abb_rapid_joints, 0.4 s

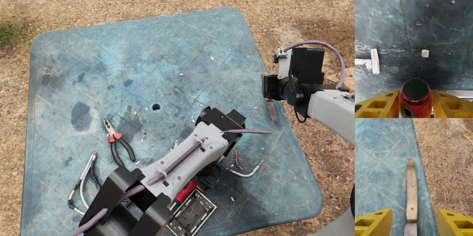R joints -14 103 62 -7 4 -6, 448 -364 87, 63 -20 -75, -19 -98 11, 42. L joints -54 136 110 -78 1 -2, 238 -72 23, -15 18 -97, -78 -62 0, 29. Camera 99 3 698, 44 -9 -90, -20 -98 0
T_ROB_R: MoveAbsJ [-13.6,103.3,61.6,-7.2,3.5,-5.7], vmax, fine, tool0;
T_ROB_R: g_MoveTo 41.5;
T_ROB_L: MoveAbsJ [-53.8,136.1,110.1,-77.7,0.5,-1.7], vmax, fine, tool0;
T_ROB_L: g_MoveTo 28.7;

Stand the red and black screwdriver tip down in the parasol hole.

T_ROB_R: g_MoveTo 42.4;
T_ROB_L: MoveAbsJ [-52.0,121.4,110.8,-79.2,2.5,3.6], vmax, fine, tool0;
T_ROB_L: g_MoveTo 0.0;
